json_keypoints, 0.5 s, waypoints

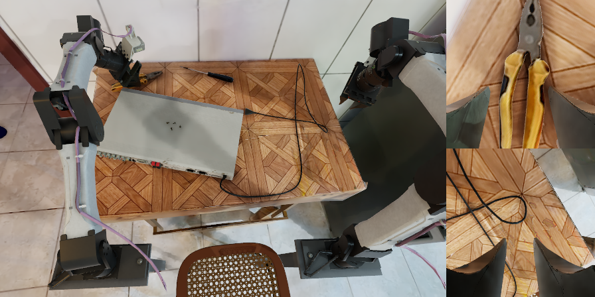R 407 -363 169, 42 -25 -87, -49 -87 2, 30. L 610 320 27, 44 -54 -71, -81 -59 -6, 66. Camera -16 70 681, 45 -9 -89, -3 -100 9
{"right": {"points": [357.1, -333.0, 273.6, 419.3, -341.7, 168.3, 394.9, -385.1, 169.3]}, "left": {"points": [556.7, 384.5, 112.9, 575.3, 294.5, 24.6, 644.7, 344.9, 29.6]}}

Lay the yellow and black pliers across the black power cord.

{"right": {"points": [348.5, -332.4, 279.6, 412.5, -338.7, 175.3, 388.7, -382.6, 175.3]}, "left": {"points": [559.8, 380.0, 107.4, 577.6, 291.2, 17.7, 647.1, 341.5, 23.0]}}
